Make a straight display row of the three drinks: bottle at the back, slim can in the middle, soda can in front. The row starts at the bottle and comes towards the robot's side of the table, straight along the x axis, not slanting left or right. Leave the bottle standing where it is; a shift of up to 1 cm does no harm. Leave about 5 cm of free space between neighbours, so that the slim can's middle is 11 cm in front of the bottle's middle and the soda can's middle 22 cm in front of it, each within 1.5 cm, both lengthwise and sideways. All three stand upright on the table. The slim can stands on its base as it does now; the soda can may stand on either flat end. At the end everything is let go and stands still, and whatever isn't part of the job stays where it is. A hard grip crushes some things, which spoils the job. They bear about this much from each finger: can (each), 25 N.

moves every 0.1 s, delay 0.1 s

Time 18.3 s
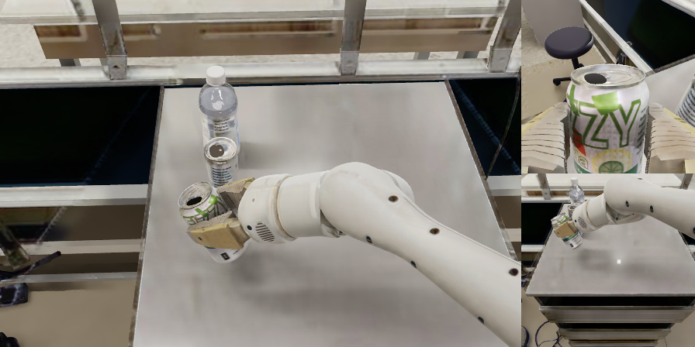C551 R476667364417547531463496407063e571615260

R508500502507498517500
R508501503507498517500
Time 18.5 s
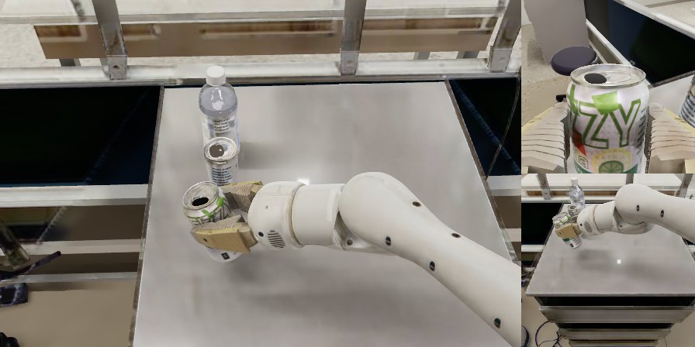C551 R477666364411534531466497406063e574617260

R507500503506498517500
R507501504506498518500
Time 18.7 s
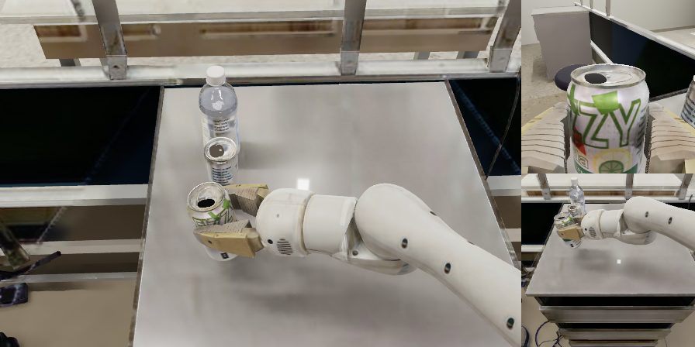C551 R478665363406518530470500405063e580622262

R506508504505498515500
R506515504502499510500
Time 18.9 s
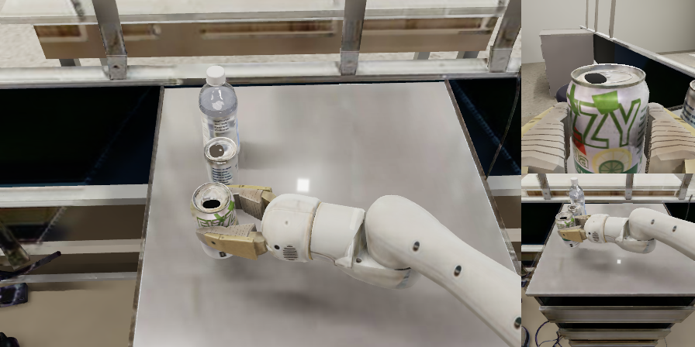C551 R478665363405509529471502404063e584626264

R504515503501500508500
R503511503500500505500
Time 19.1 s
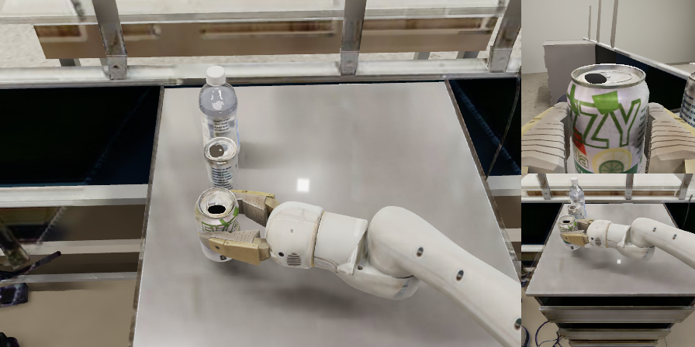C551 R479668364404502528472502404063e587631267

R503510503
R501507502
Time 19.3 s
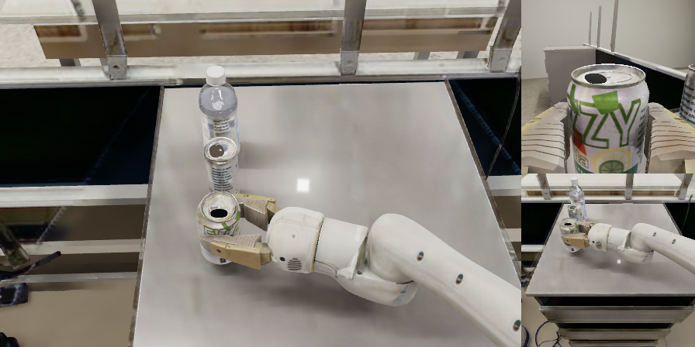C551 R479670364404500528472501404063e589634269

R501507501
R501507502
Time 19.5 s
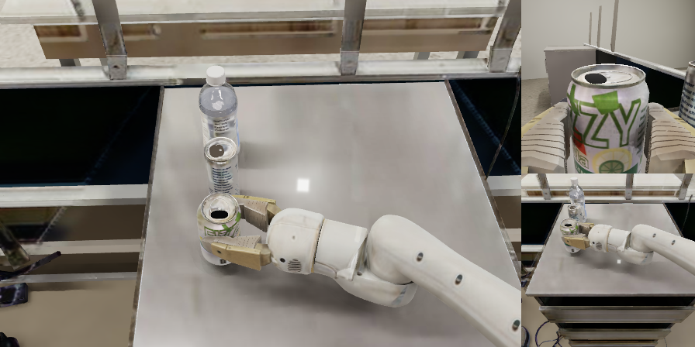C551 R479671364404499528472501404063e590635270

R501508502
R501507501
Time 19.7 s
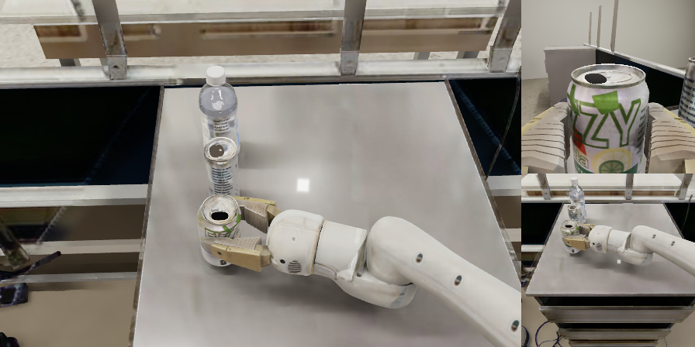C551 R479672364404499528472502404063e590635270

R501505501
R501502501
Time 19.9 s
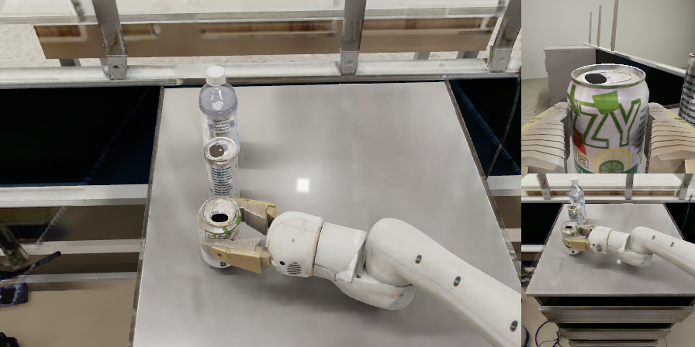C551 R479673364404499528472501404063e590636270

R501501501
R501501501
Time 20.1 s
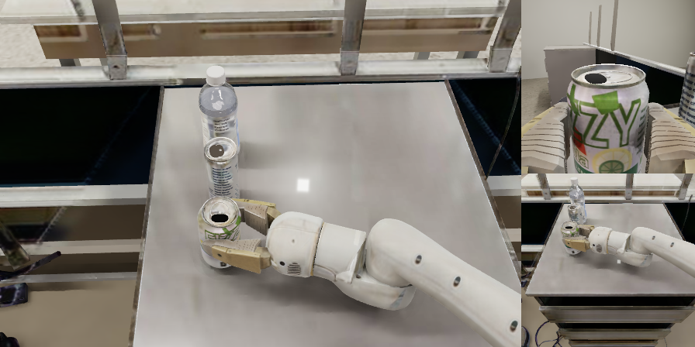C551 R479673364404499528472501404063e590636271

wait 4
R500500500500500500540
R500500500500500500540
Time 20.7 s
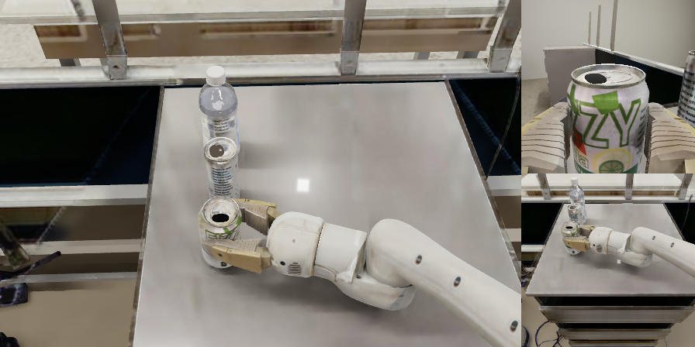C551 R479673364404499528472501404069e590636271

R500500500500500500529
R500500500500500500509
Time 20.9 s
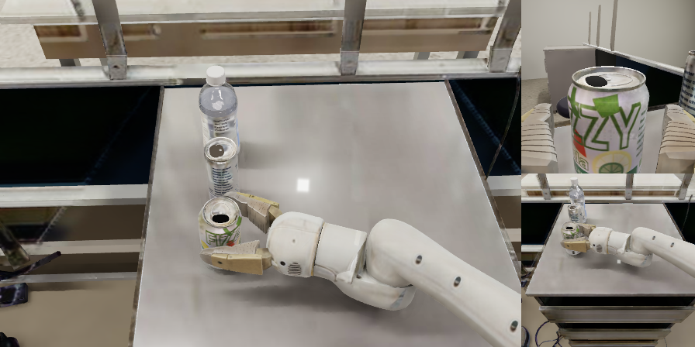C551 R479673364404499528472501404099e590636271

hold
hold
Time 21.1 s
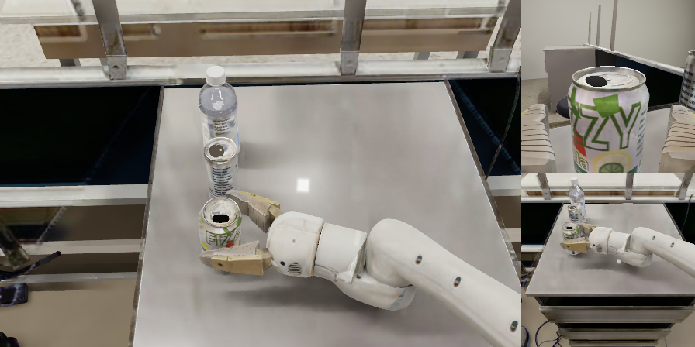C551 R479673364404499528472501404104e590636271

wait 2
R514496496
R528491492
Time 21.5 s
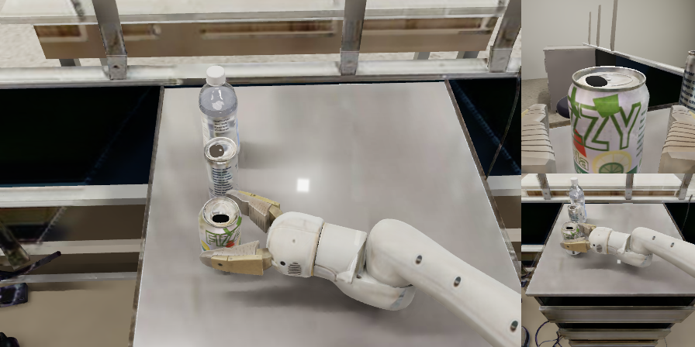C551 R481673363404499527473500404104e591635269

R529490493
R531480492
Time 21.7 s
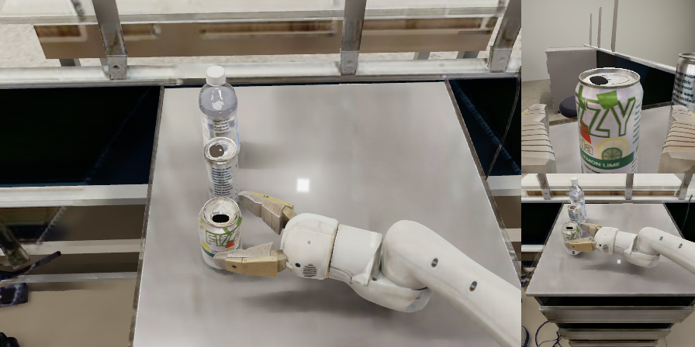C551 R486671362404499528472500404104e592634266

R537470489
R532468493
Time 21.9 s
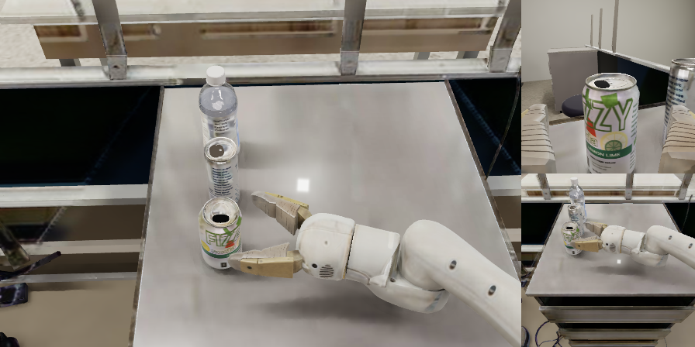C551 R492667360404499527473499404104e592632261

R520471496
R508483497
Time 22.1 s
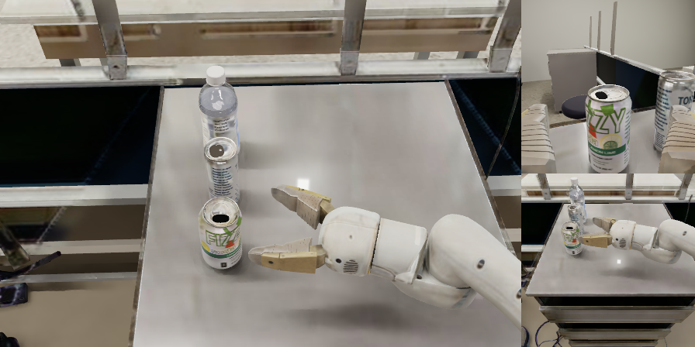C551 R498661359404499528472500404104e592629256

R503493499
hold
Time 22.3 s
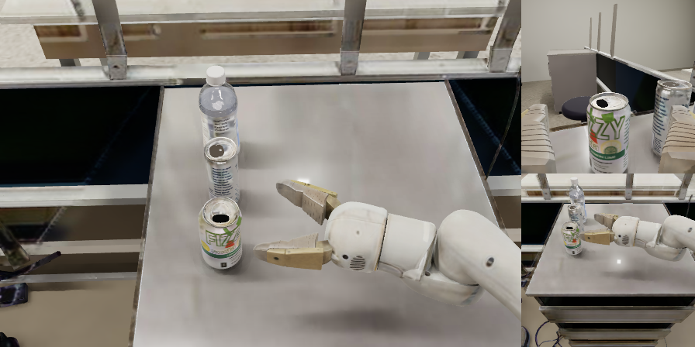C551 R499659358404499528472500404104e592628254

hold
hold
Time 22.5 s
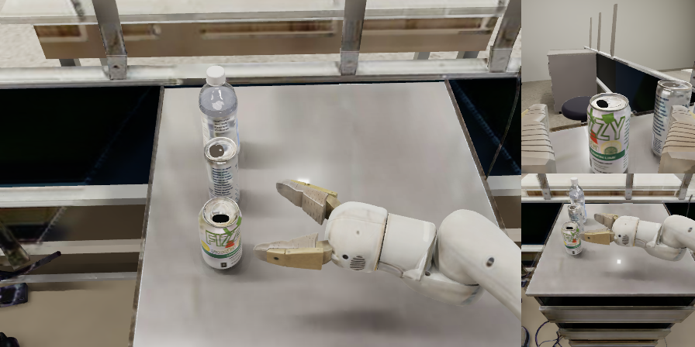C551 R499659358404499528472500404104e592628254

hold
hold
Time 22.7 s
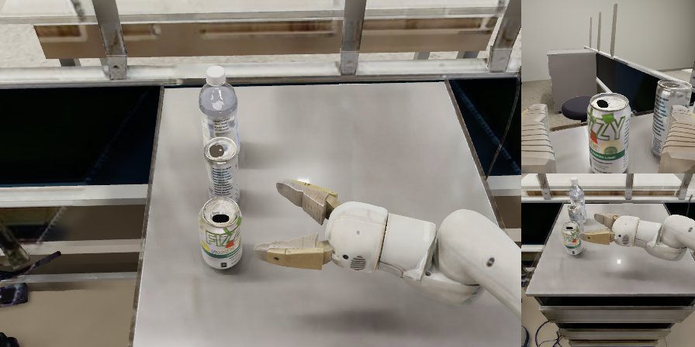C551 R499659358404499528472501404104e592628254

hold
hold
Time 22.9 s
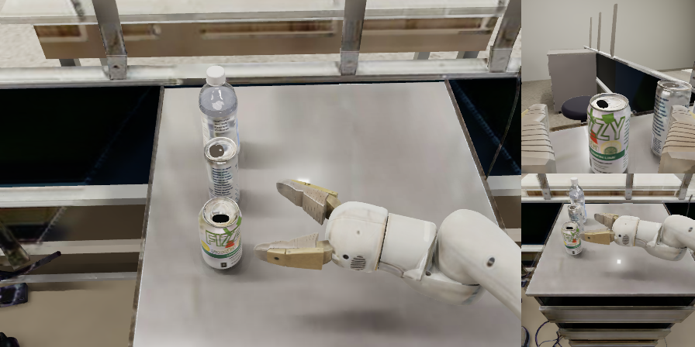C551 R499659358404499528472501404104e592628254

hold
hold
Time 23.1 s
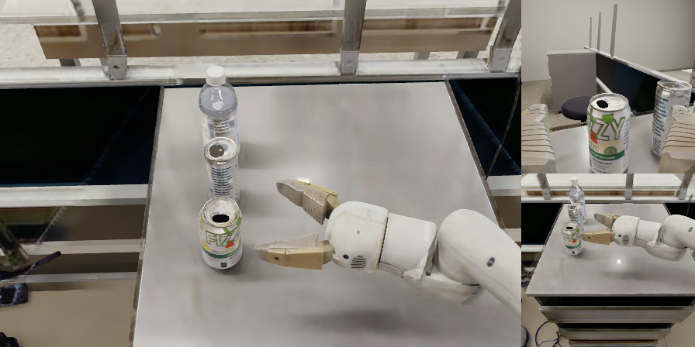C551 R499658358404499528472501404104e592628254

hold
hold
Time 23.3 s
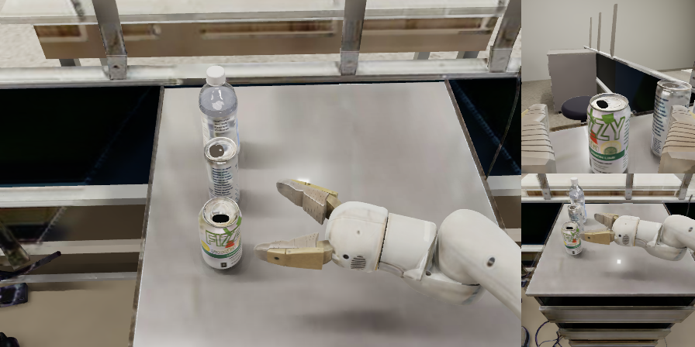C551 R499658358404499528472501404104e592628254

hold
hold
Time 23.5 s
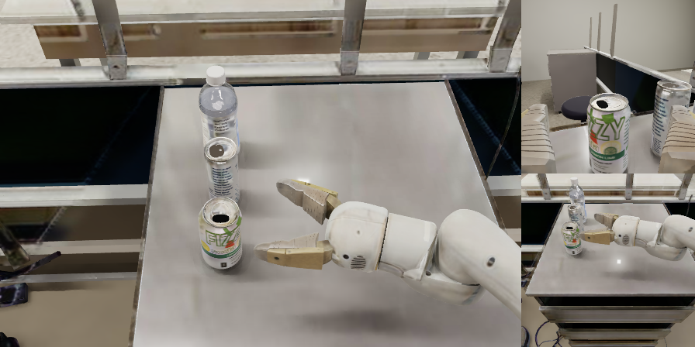C551 R499658358404499528472501404104e592628254

done
